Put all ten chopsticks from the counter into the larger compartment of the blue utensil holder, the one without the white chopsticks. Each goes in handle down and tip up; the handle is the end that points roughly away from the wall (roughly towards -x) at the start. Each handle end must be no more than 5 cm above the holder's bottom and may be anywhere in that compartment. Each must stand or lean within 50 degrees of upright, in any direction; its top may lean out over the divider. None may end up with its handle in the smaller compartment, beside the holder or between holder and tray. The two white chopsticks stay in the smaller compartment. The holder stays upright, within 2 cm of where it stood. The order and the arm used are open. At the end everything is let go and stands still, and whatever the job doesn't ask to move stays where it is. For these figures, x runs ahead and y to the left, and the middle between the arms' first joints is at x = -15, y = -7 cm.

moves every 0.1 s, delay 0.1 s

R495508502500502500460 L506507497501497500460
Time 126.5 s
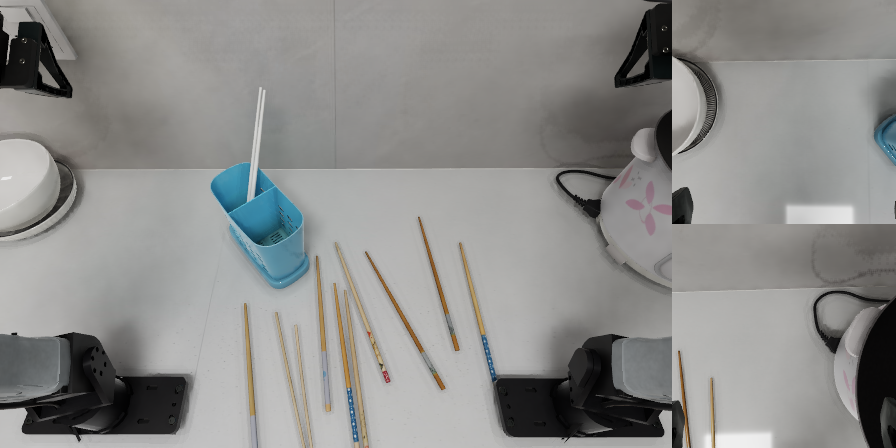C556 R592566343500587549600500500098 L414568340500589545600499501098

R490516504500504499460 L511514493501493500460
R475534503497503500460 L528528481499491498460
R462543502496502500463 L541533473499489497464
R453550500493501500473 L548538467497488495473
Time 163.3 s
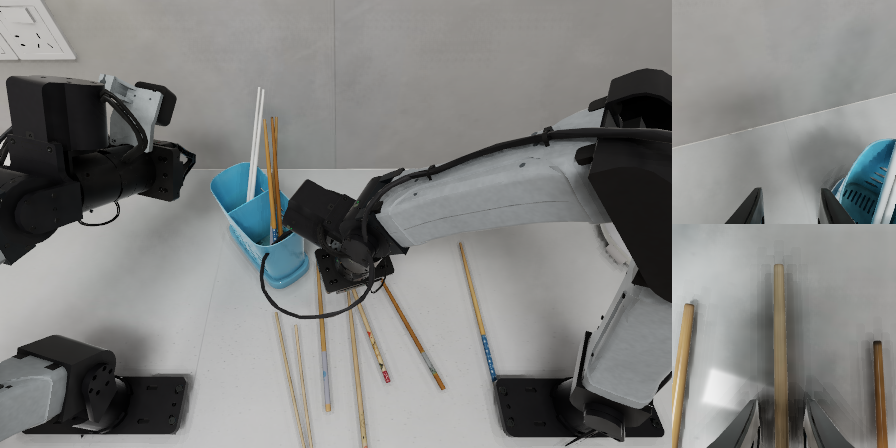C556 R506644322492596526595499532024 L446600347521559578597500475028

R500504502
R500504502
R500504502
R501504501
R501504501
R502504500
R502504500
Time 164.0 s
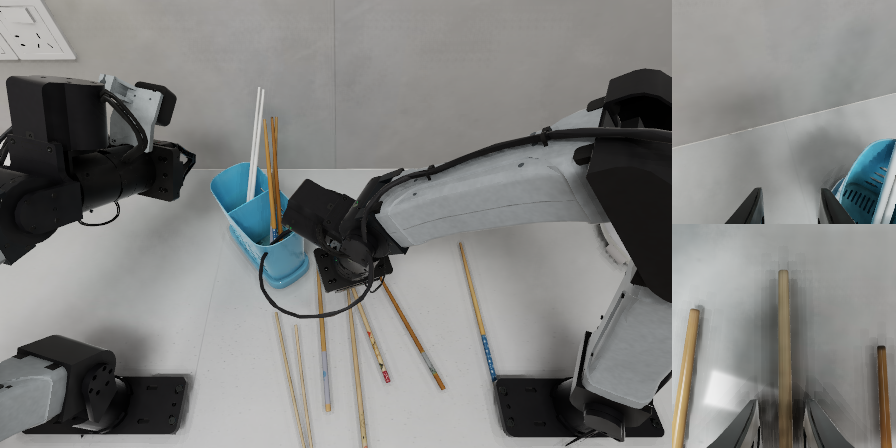C556 R506644322491596527595500532024 L446600347521559578597500475028

R502504500
R503504500
R502503500500500498495
R502502500500500498495
R503502499499500498494
R505502499499500498494
R505502498499500498494
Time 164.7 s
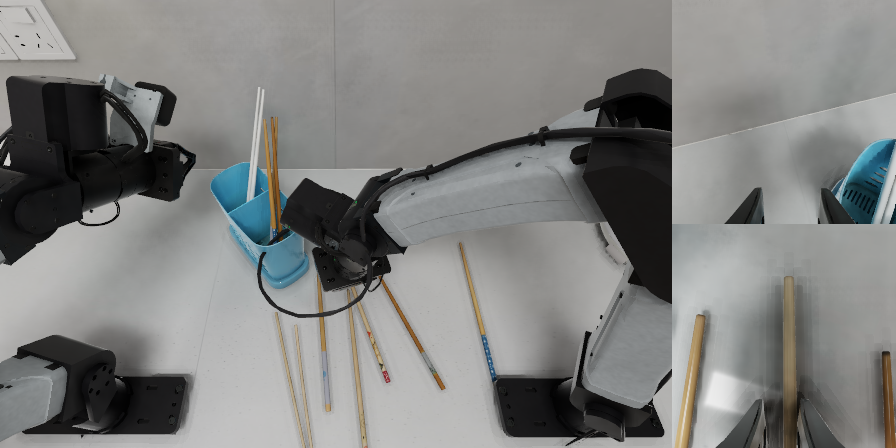C556 R505644323491596527595500532017 L446600347521559578597500475028

R505502498499500498494
R506502497499500497495
R506502497499500497495
R506502497499500497495
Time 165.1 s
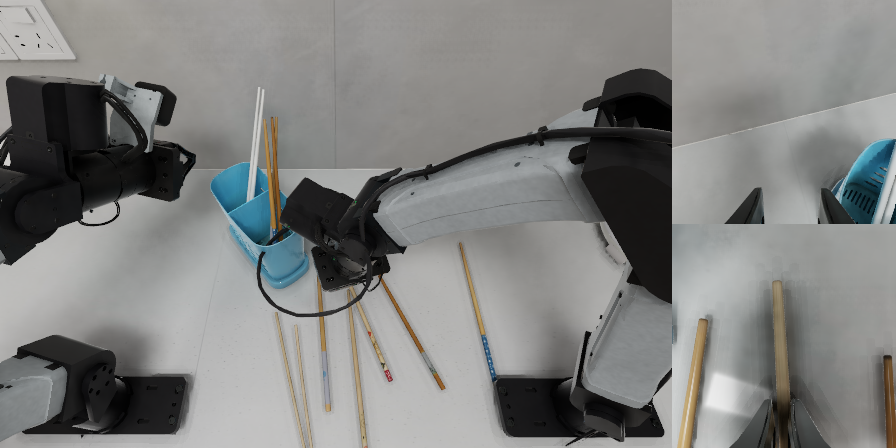C556 R505644323490596527595500532009 L446600347521559578597500475028

R506502497499500497495
R511490496499500495495
R514477496499500494500
R510450499506499498500
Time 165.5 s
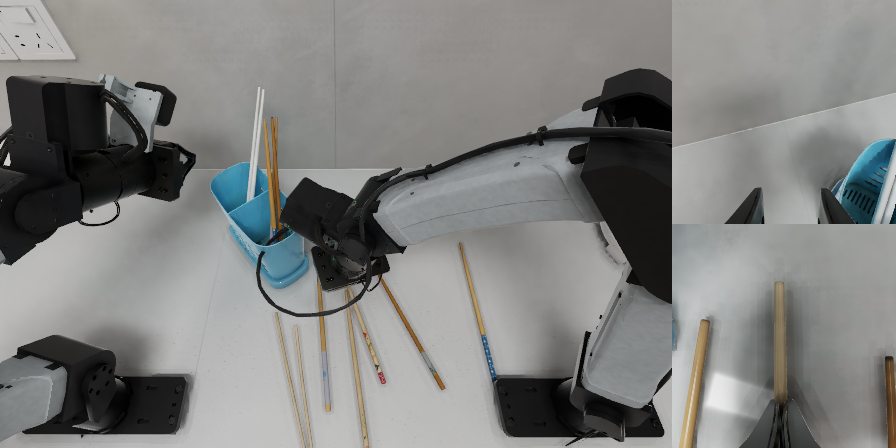C556 R505644323491596527595499532004 L446600347521559578597500475028

R501422505513498506507
R488397511524495517500
R477384516532493525500
R475387514536491529500
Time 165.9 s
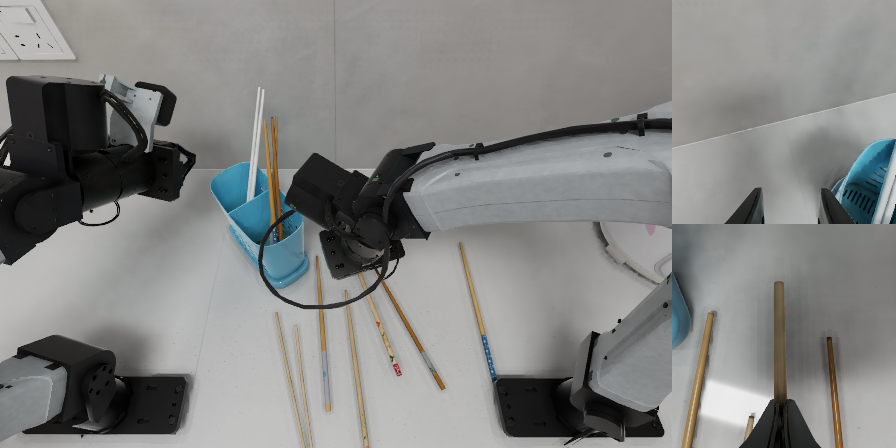C556 R507627324488593536594499534004 L446600347521559578597500475028

R476393514538491530500
R479400514538493530500
R478401514539495530500
R474398516540498531500
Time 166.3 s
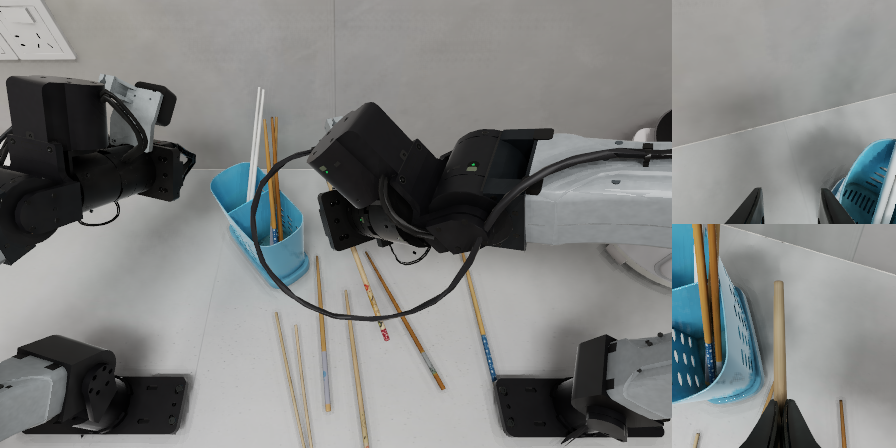C556 R502600327462570560589510544004 L446600347521559578597500475028

R473394516540500531500
R470392518539502530500
R469390517538503529500
R464397518534502527500
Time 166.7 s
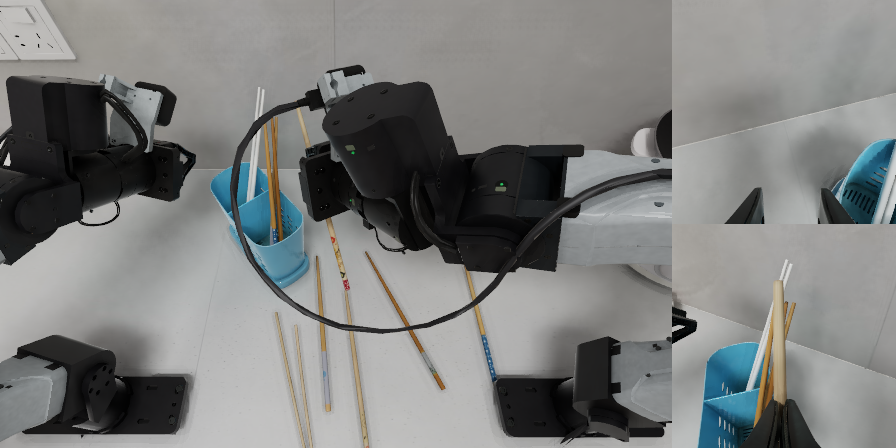C556 R493579332448537577585512551004 L446600347521559578597500475028

R459402518531499526500
R464414516524499523500
R473425513518499520500
R487439505512499517500
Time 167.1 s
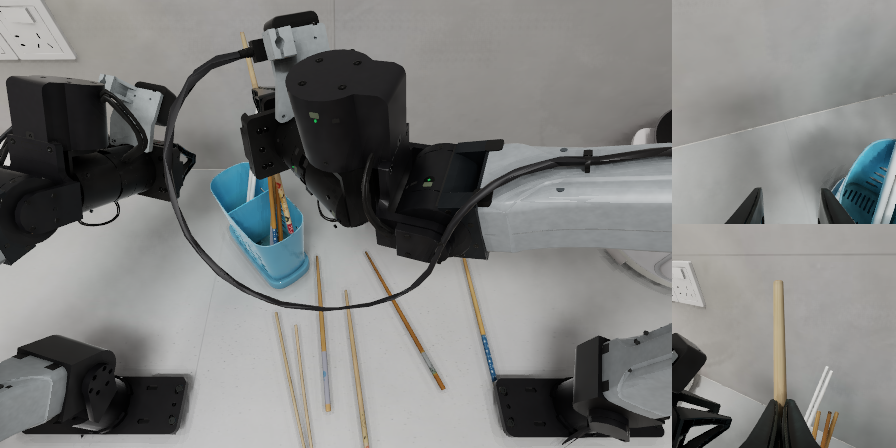C556 R479565339445511583583511554004 L446600347521559578597500475028

R497449500509499515500
R503458497507499512500
R503462496506499511500
R503464496505499510500
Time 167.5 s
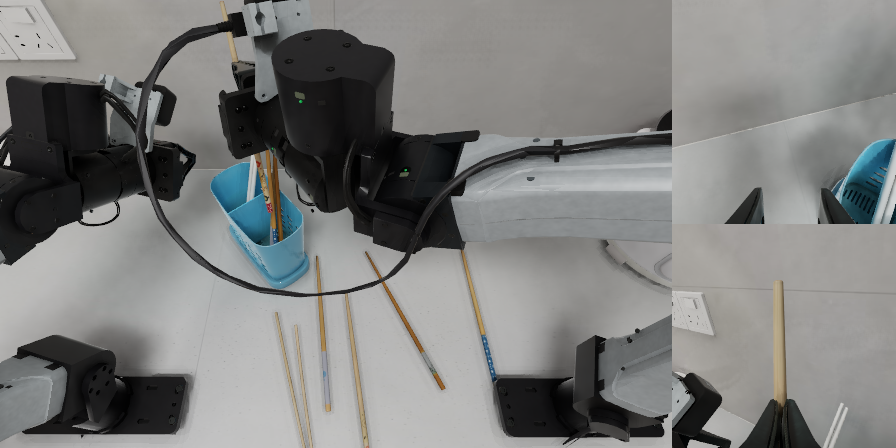C556 R476560340444504583583512555004 L446600347521559578597500475028

R504465496504499510500
R504468496504499509500
R504475496503499507500
R504482496502499505500
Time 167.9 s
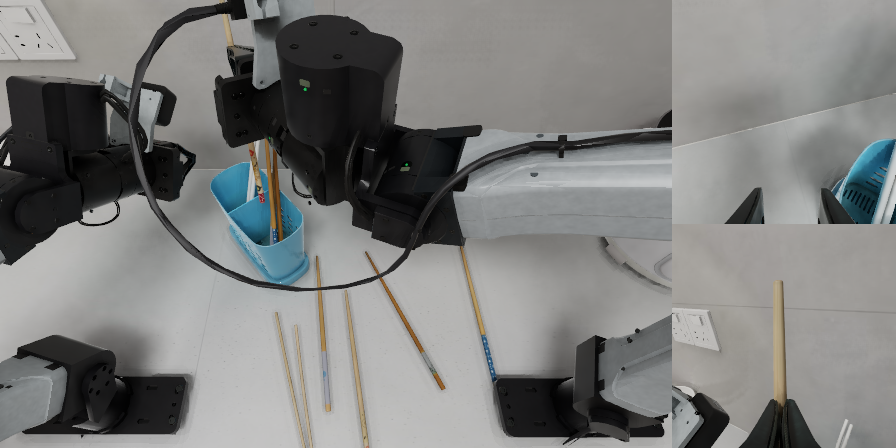C556 R476555340444499583582515555004 L446600347521559578597500475028

R503488497501499503500
R501494498
hold
R498504499
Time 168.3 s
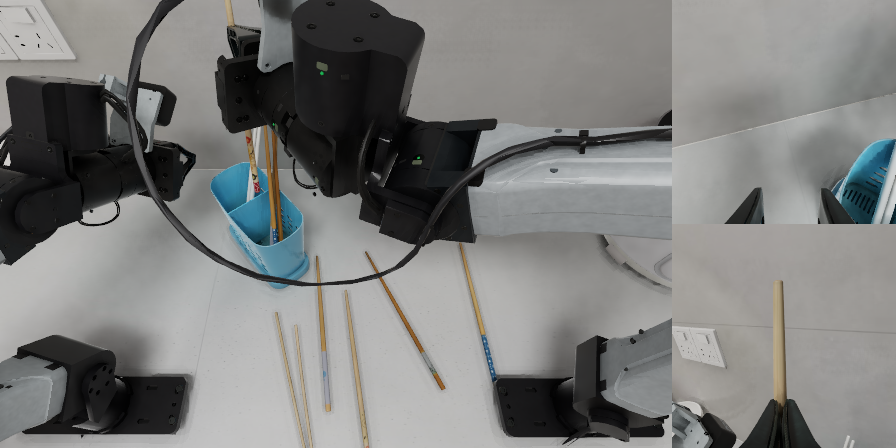C556 R477550340444495583581517556004 L446600347521559578597500475028

R499504499
R499504500
R499504500
R499504500
R499504500
R499504500
R499504500
R499504500
R500511500501500502500
R501519500502500505500
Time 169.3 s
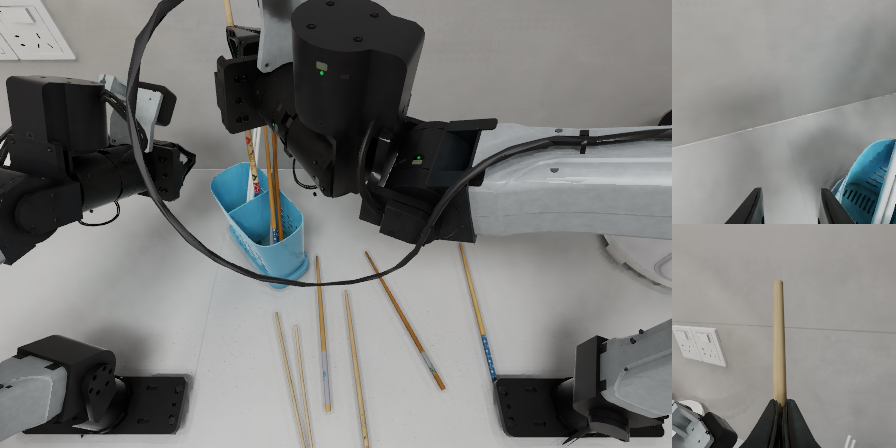C556 R477550339444495583581517556004 L446600347521559578597500475028

R501544500502500505500
R500564501502500504500
R498576501501500503500
R497577502
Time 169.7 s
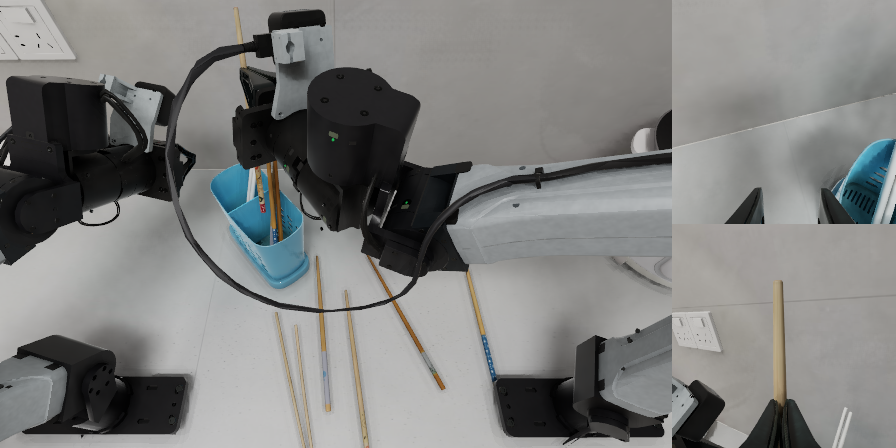C556 R478565339444494583581518556004 L446600347521559578597500475028

R499559501501500504500
R501542500502500505500
R502527500502500505500
R502522501501500503500
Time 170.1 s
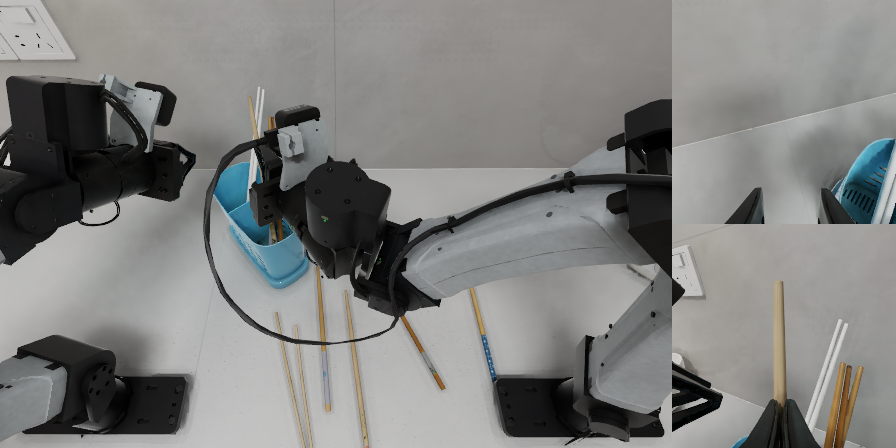C556 R477587339443497582581516556004 L446600347521559578597500475028

R502516501
R502511500
R503508501
R503509501
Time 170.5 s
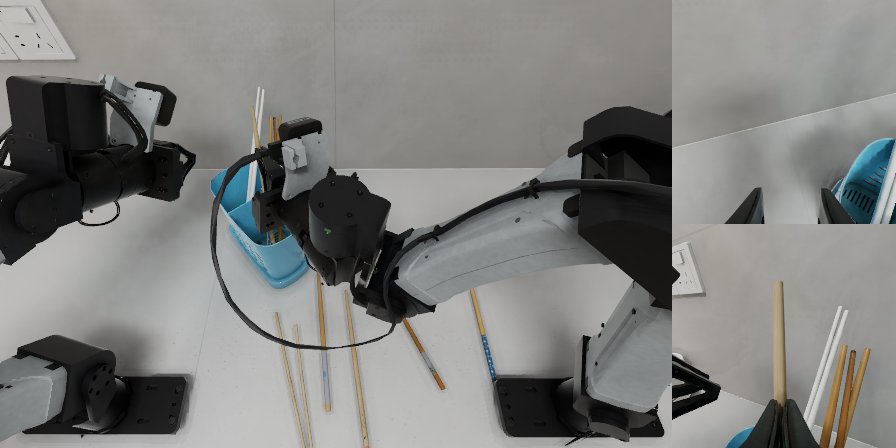C556 R476590339443495582581517557004 L446600347521559578597500475028

R503510501
R503511501
R502510501
R501506501
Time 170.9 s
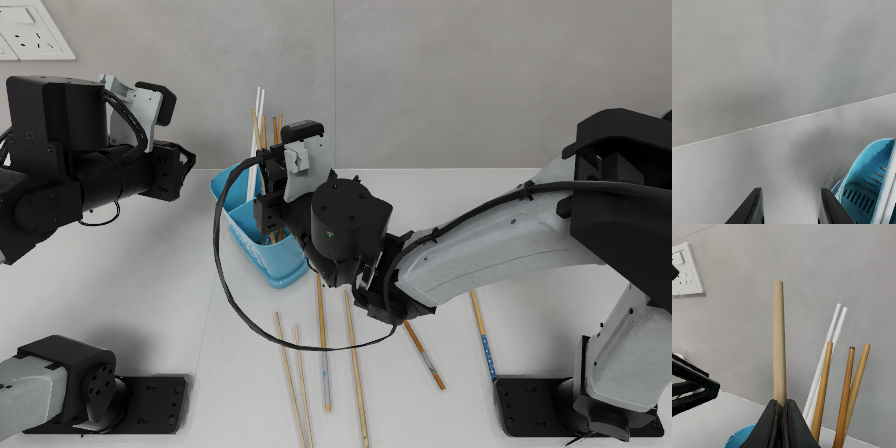C556 R477591339443495582581517557004 L446600347521559578597500475028

R501502501
hold
hold
hold
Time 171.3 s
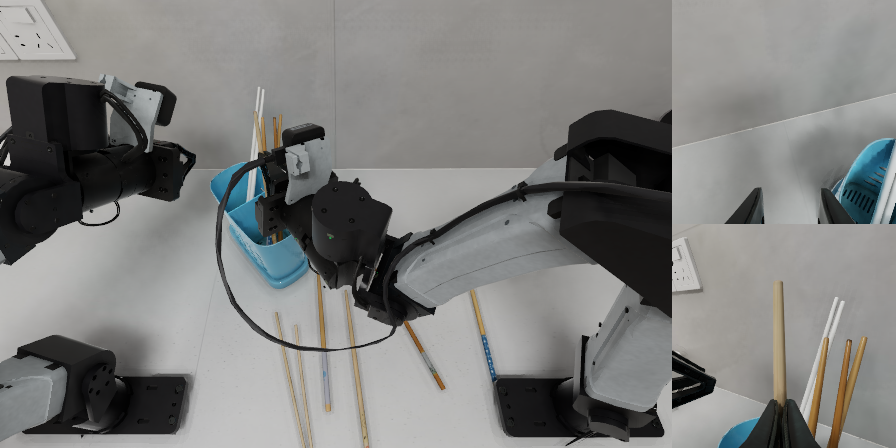C556 R477592339443496582581517557004 L446600347521559578597500475028

hold
R500501500500500499514
R501500499500500499512
R509506490498502499507
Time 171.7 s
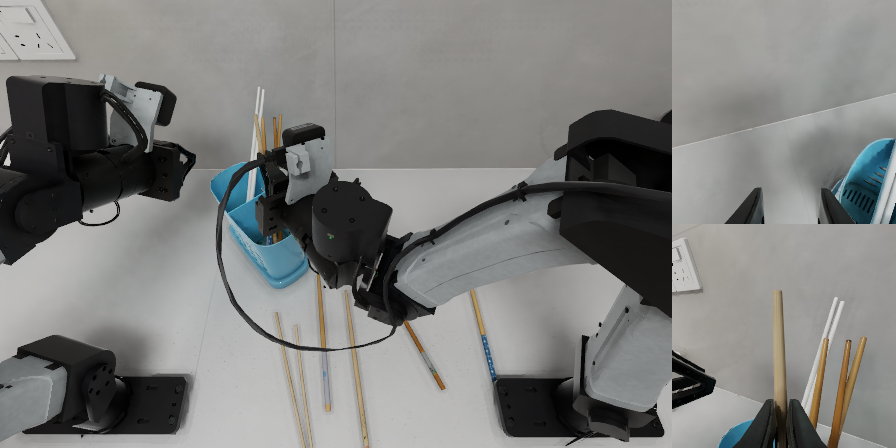C556 R477592339443496582581517557012 L446600347521559578597500475028

R518511481495504498500
R527517467488504496500
R532515456482505496500
R530518454476503496500
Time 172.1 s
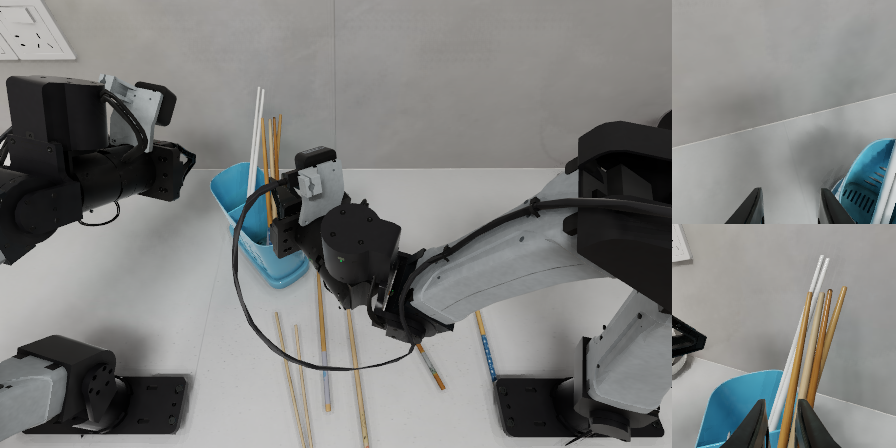C556 R482599333444505583582517555016 L446600347521559578597500475028

R526528458471501496500
R525543465467501492500
R525554467465500488500
R525555468464501485500
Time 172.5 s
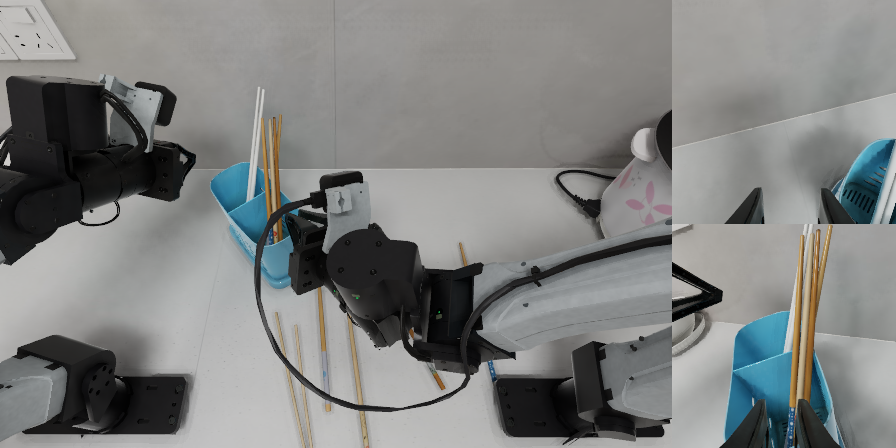C556 R489602320443526578581531549016 L446600347521559578597500475028

R523550469464501483500
R520542470465504481500
R518534471466506479500
R518534471465508477500
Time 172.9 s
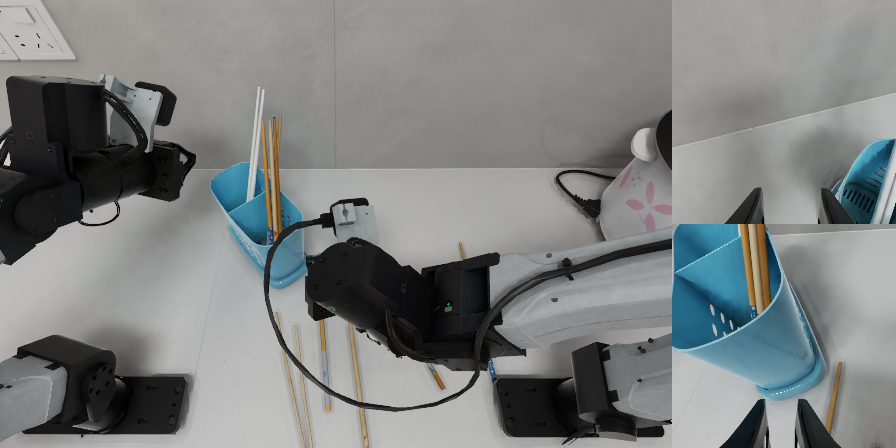C556 R494617312452561563588534535016 L446600347521559578597500475028

R520541470464509473500
R520550470463510472500
R519552472464510474500
R517547482474507481500
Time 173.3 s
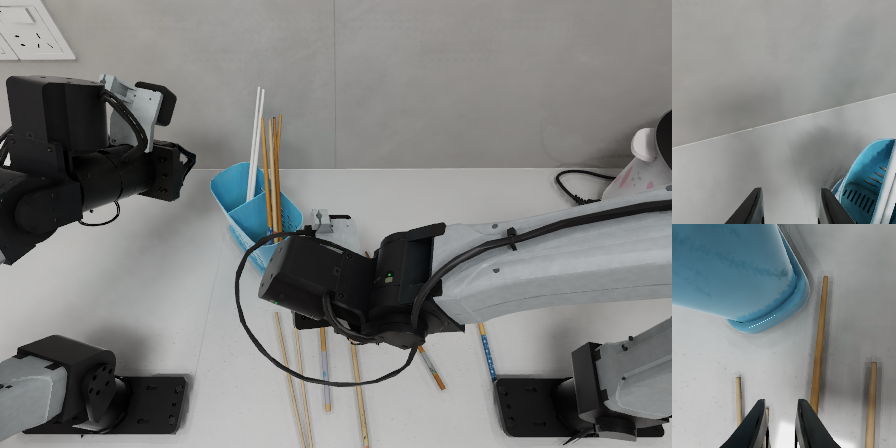C556 R494627306469585543595524520016 L446600347521559578597500475028

R515540490484504487500
R511522494492501492500
R507509496497500495500
R506502498499500497500
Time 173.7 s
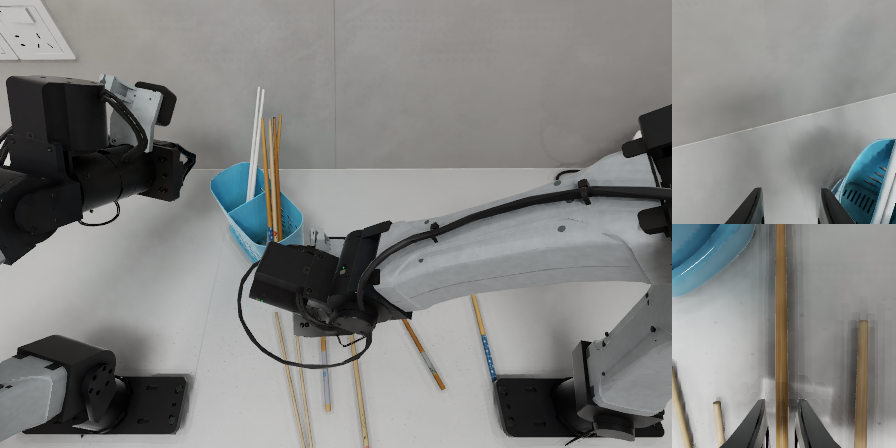C556 R497639303482594528598515511016 L446600347521559578597500475028

R506500499
R506500499
R507500499500500497500
R507500499500500497500
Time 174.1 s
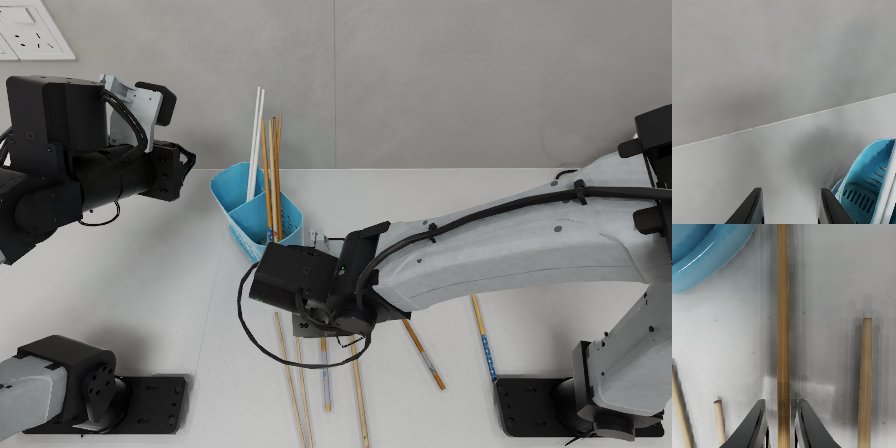C556 R496640303482594528598516511016 L446600347521559578597500475028

R506500499500500497500
R505500500
R503499500
hold
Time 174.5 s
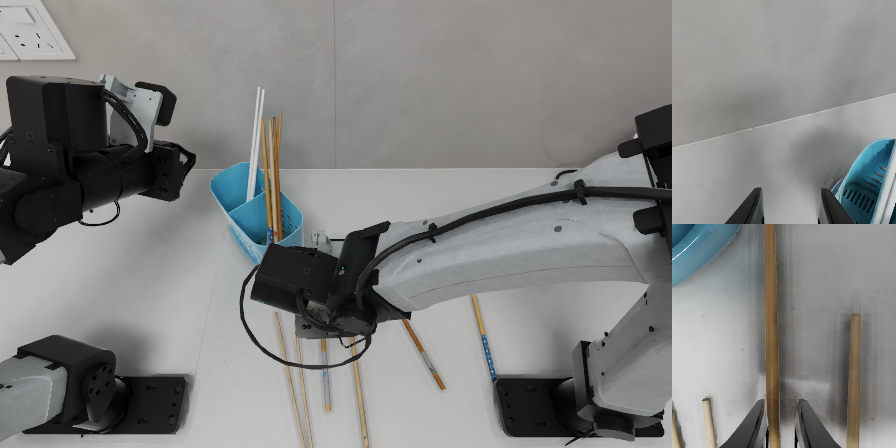C556 R498640303484595527599513511016 L446600347521559578597500475028

hold
R499498501
R499498501
R499498501
R498498501
R498498501
R498498501
R499498501
R494500502
R489502502
R490502502
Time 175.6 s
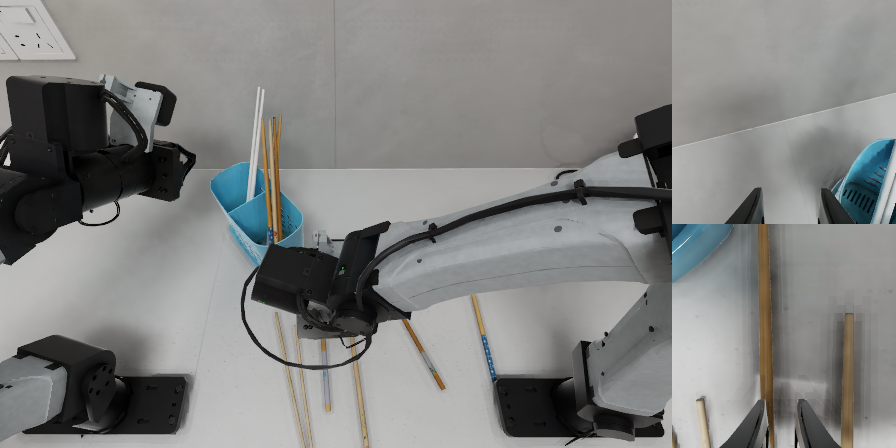C556 R498640303485595528599513511016 L446600347521559578597500475028

R493503501
R498507501500500498500
R498511500
R498513501499500497500
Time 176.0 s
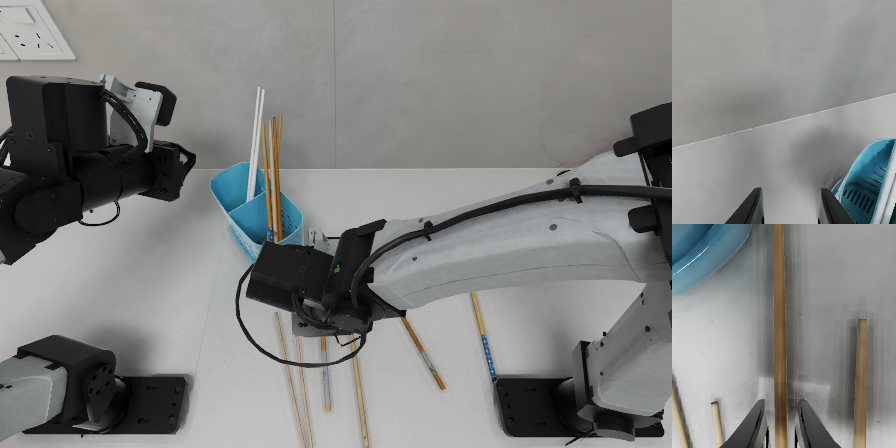C556 R497640303484595528599513511016 L446600347521559578597500475028

R498514501499501497500
R496512501499500497500
R495511501
R495508501
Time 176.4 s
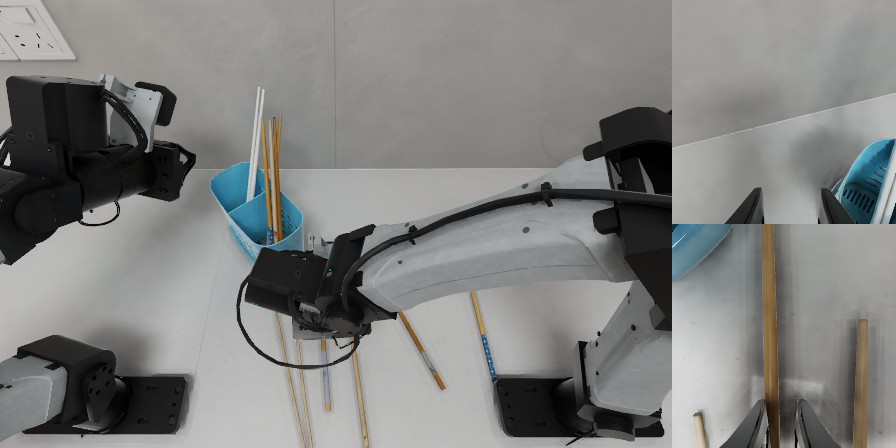C556 R497643303488595527599510510016 L446600347521559578597500475028

R496506500
R496505500
R496504501
R496504501
R496504501
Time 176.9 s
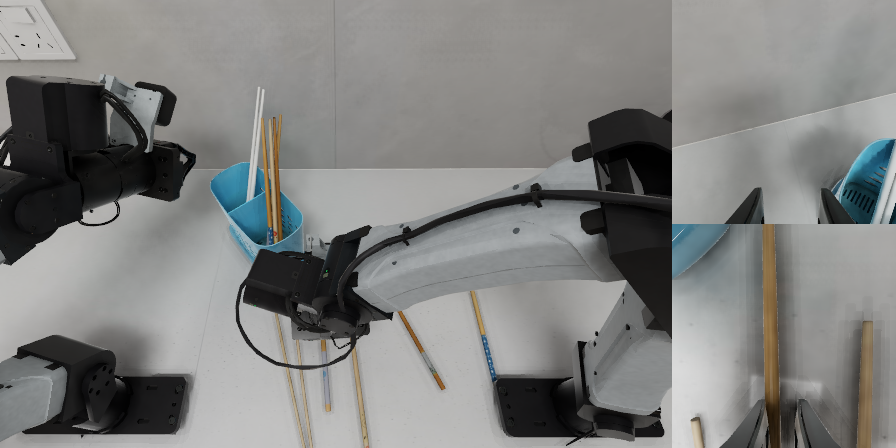C556 R497644303488596527599509510016 L446600347521559578597500475028

R497504500
R499504500
R500504499
R500504499
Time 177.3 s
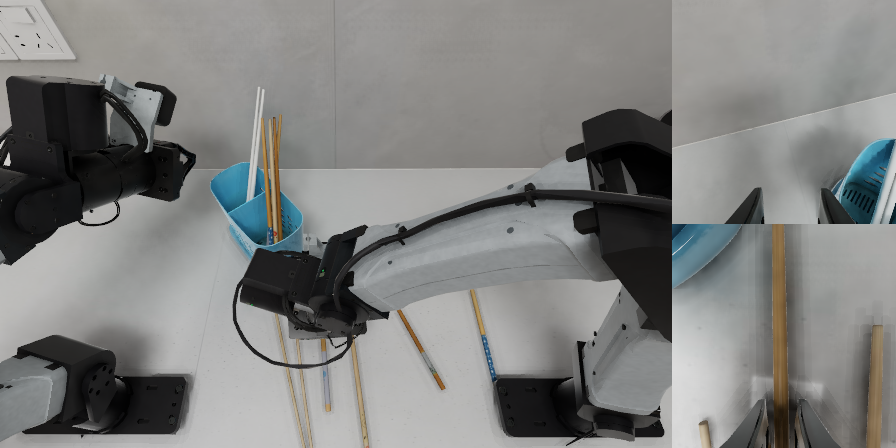C556 R496644304488595528599510510016 L446600347521559578597500475028

R501504499
R501504499
R501504499
R501504499
R501503499
R501504499
R501504499
R501503499499500499495
R501502499499500499495
R501502498499500499495
R501502498499500499495
R501502498499500500495
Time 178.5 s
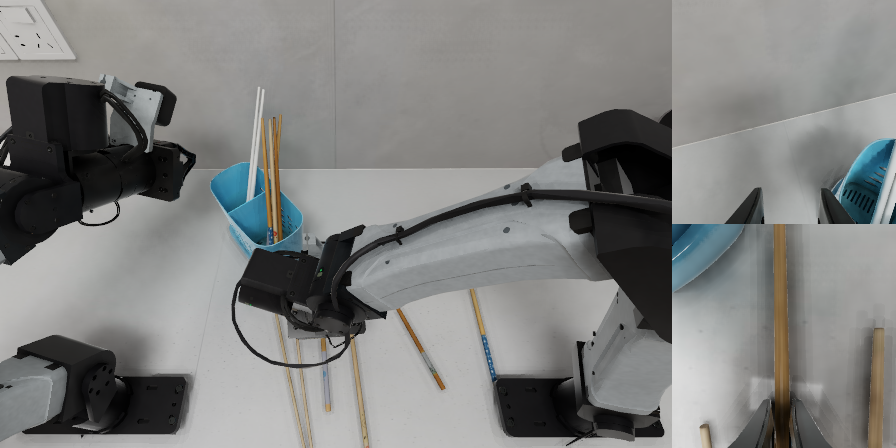C556 R496644304489595528599509510010 L446600347521559578597500475028

R501501498499500500495
R505489498499500498495
R510477498499500495495
R510458505505498498495
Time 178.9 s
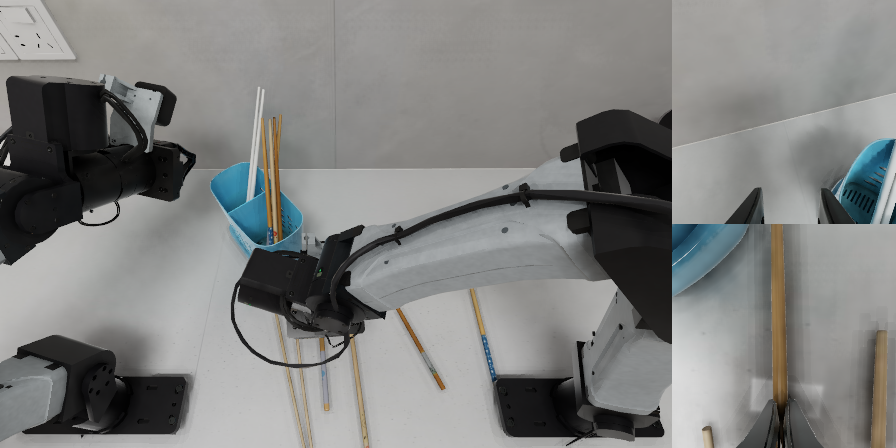C556 R496644304489595528599508510006 L446600347521559578597500475028

R508442511511497503507
R508420520522493511500
R507404527531491517500
R508402530537489521500
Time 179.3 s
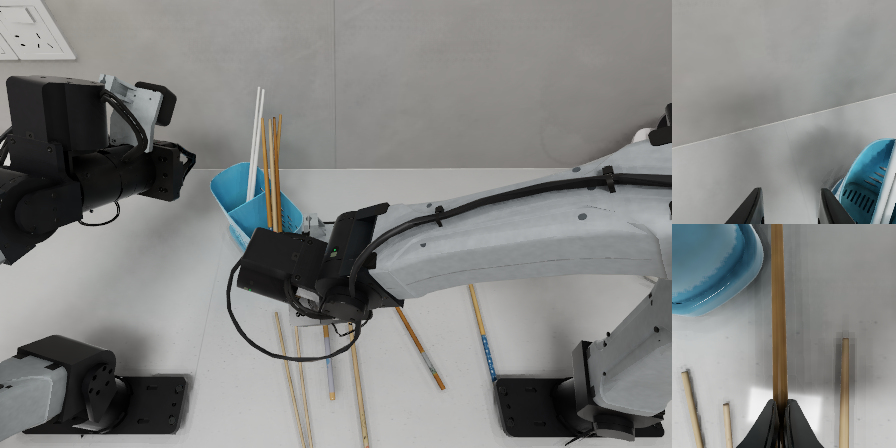C556 R497629307484591537598512514006 L446600347521559578597500475028

R506406531541488523500
R501412532543490522500
R496413532544493522500
R488410535544498519500
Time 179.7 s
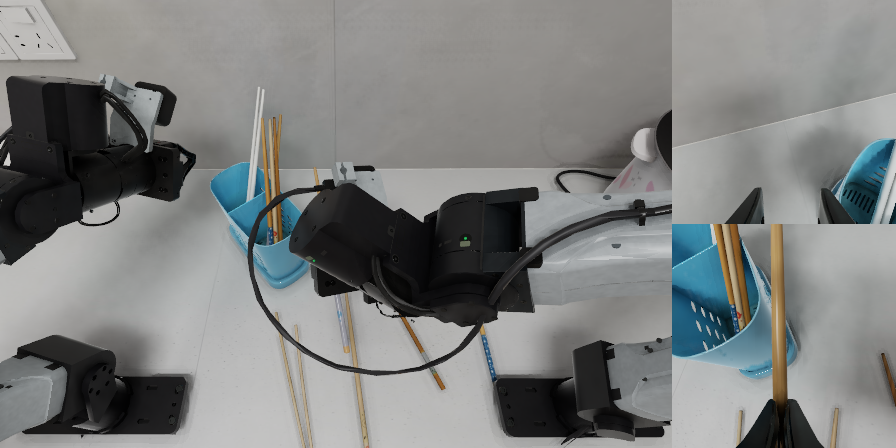C556 R499604315460567562591525533006 L446600347521559578597500475028

R485407536545502517500
R477406536543505515500
R474409535541507512500
R467419534536506510500
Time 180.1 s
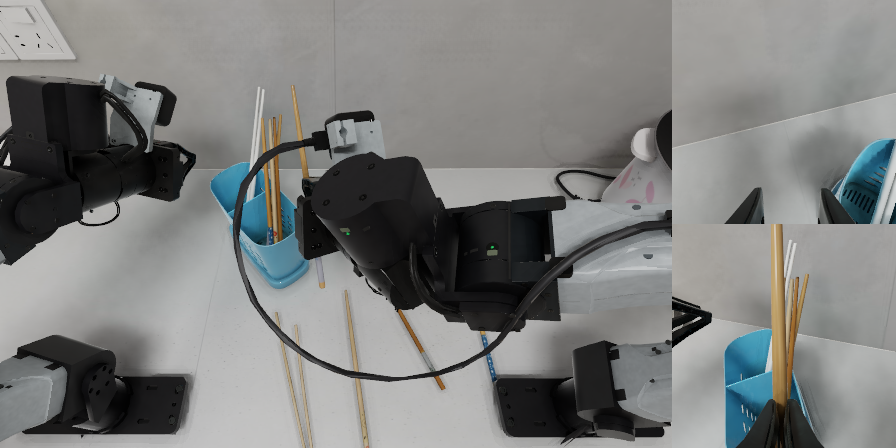C556 R491583325451529582587519545006 L446600347521559578597500475028

R461418533533503512500
R467428528525502513500
R475440522518501512500
R488454512512501510500
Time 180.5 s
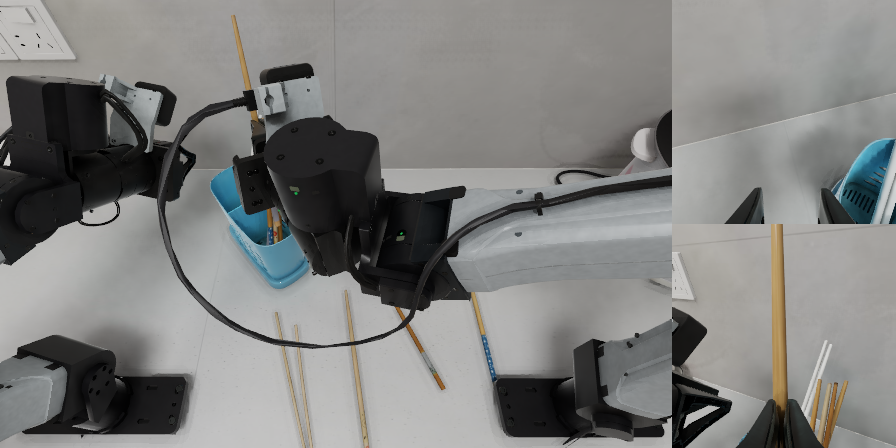C556 R478572334452508587588511547006 L446600347521559578597500475028

R497464505508500508500
R502471501505499507500
R503474500504499507500
R503476500503499506500
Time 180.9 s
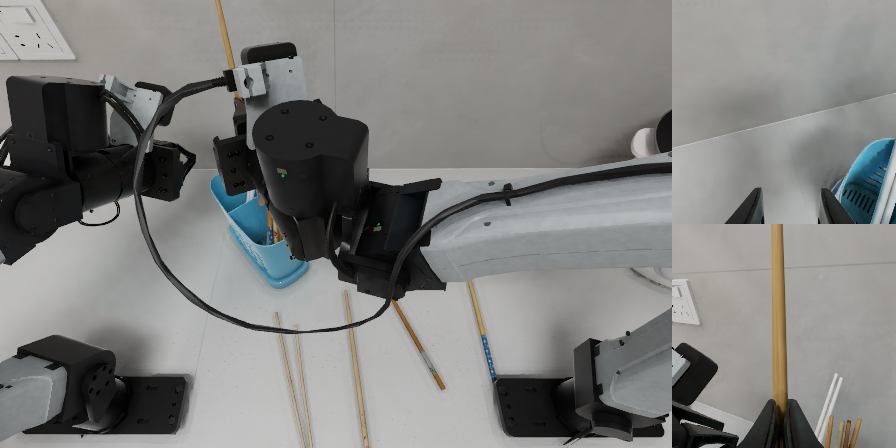C556 R475568336452502588588510547006 L446600347521559578597500475028

R503476500503499506500
R503478500503499506500
R504481500502499505500
R503486499502499504500
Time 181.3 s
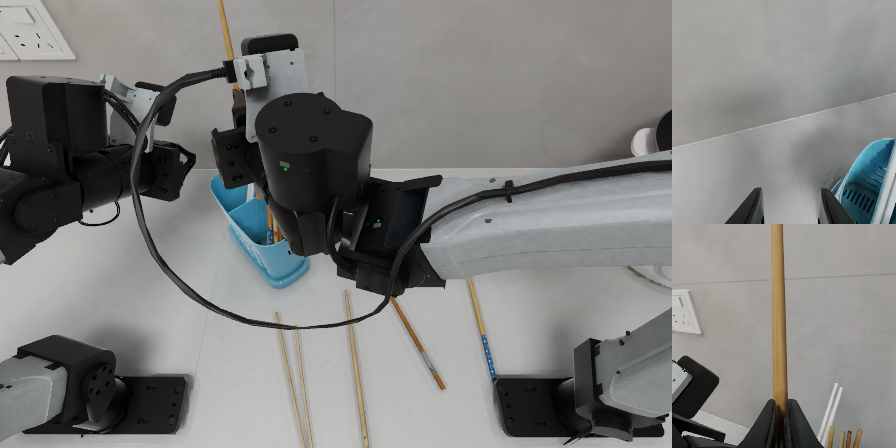C556 R476565336453500588587512547006 L446600347521559578597500475028

R502489498501499503500
R501495499
hold
R499502499
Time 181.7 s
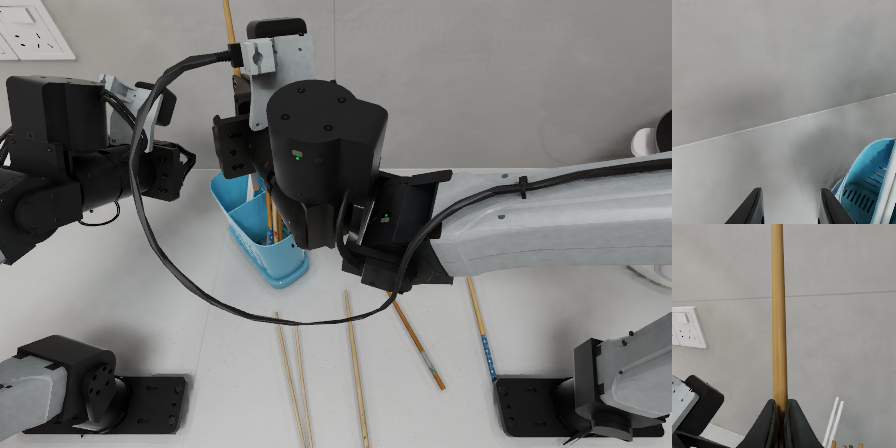C556 R476561336452496588587514548006 L446600347521559578597500475028

R499503500
R500503500
R500503500
R500503500
R500503500
R500503500
R500503500
R500503500
R500510500500500502500
R501517499501500504500
R501542499501500504500
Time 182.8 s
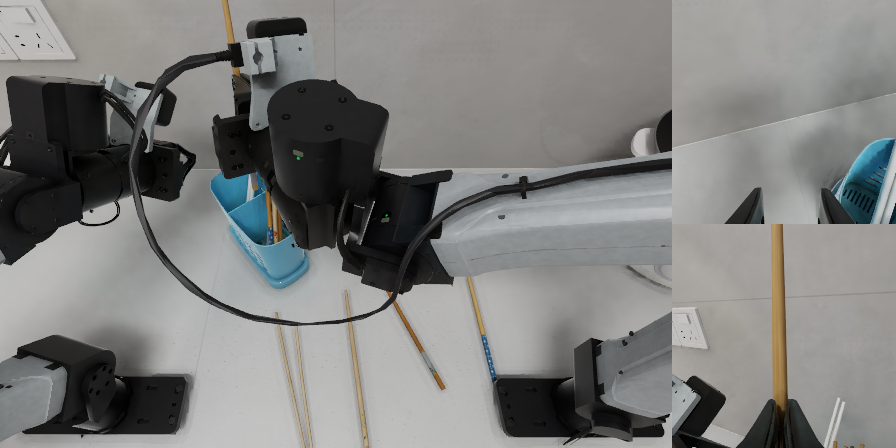C556 R477561336452496588586515548006 L446600347521559578597500475028

R499564500501500503500
R497578501
R497578501500500501500
R500558500501500502500
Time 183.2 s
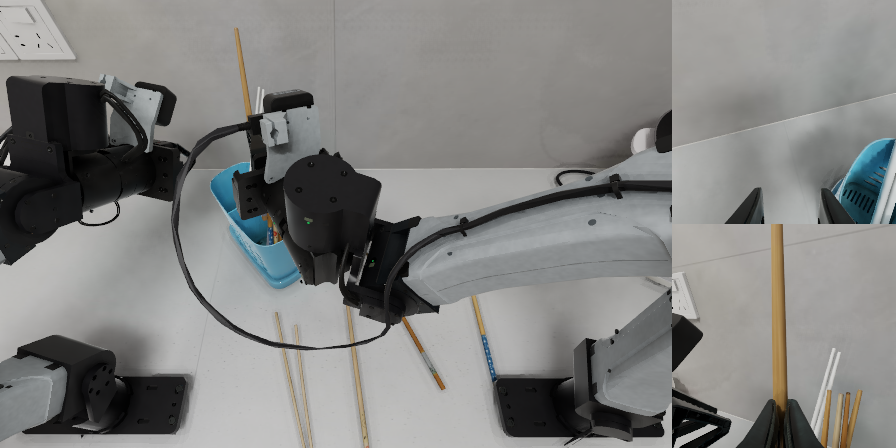C556 R477581336452497588587514548006 L446600347521559578597500475028

R501541499501500504500
R502528499501500503500
R501526499500500501500
R502520499
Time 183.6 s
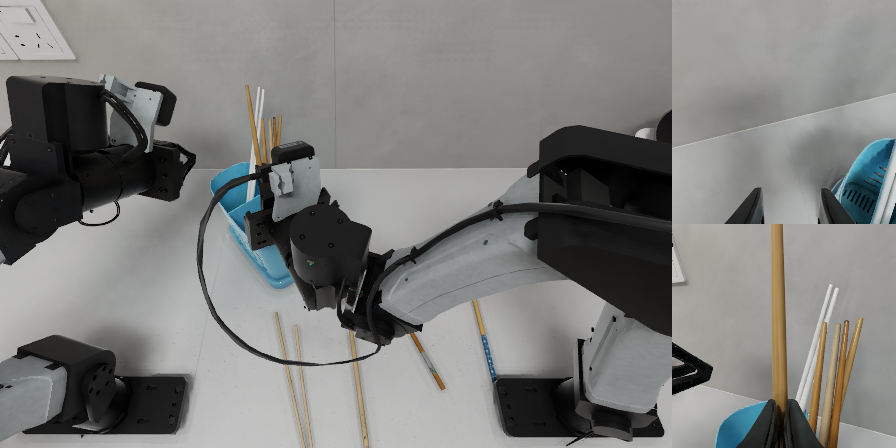C556 R476595336452497588587514548006 L446600347521559578597500475028

R502516499
R502513499
R502513499
R501514499
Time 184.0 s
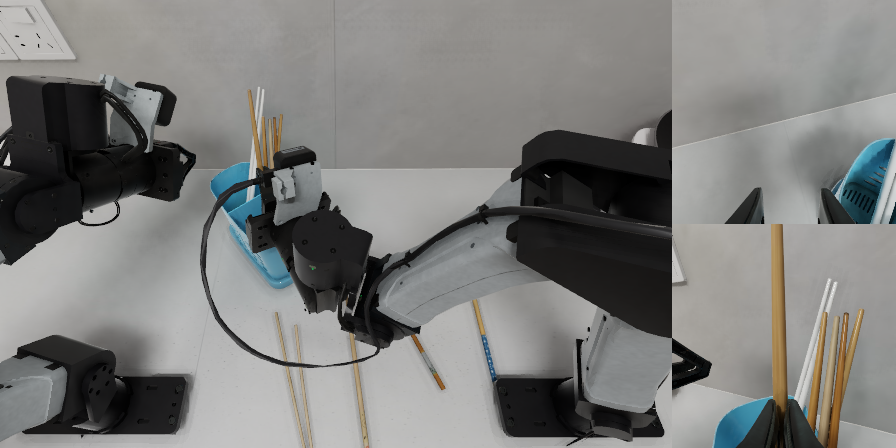C556 R476596336452496588586515548006 L446600347521559578597500475028

R501513500
R501509500
R501504500
hold
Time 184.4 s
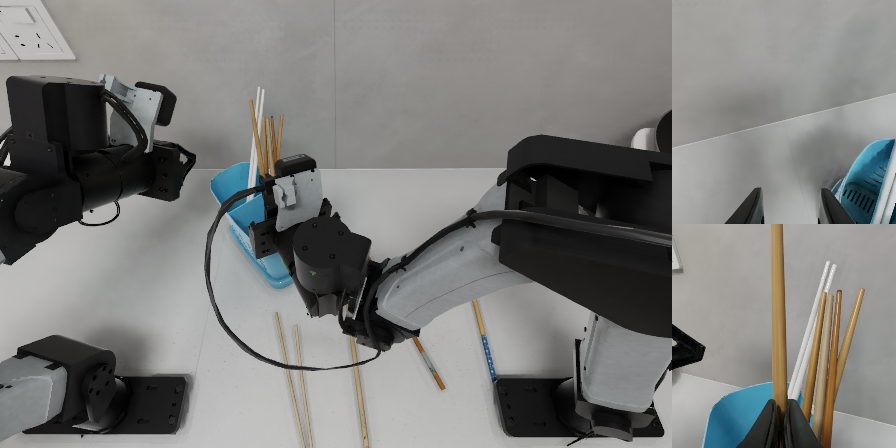C556 R477599336452497588587514548006 L446600347521559578597500475028

hold
hold
R500500500500500500517
R500500499500500500517 L500500500
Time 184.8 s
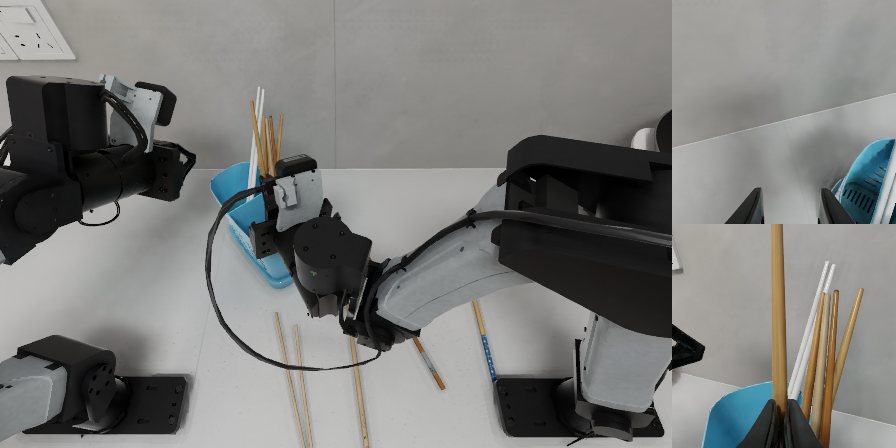C556 R477599336452497588587514548009 L446600347521559578597500475028

R508504489498502499511 L500500499
R516508479497504499500 L500499499
R530514468491504497500
R539510460486504497500
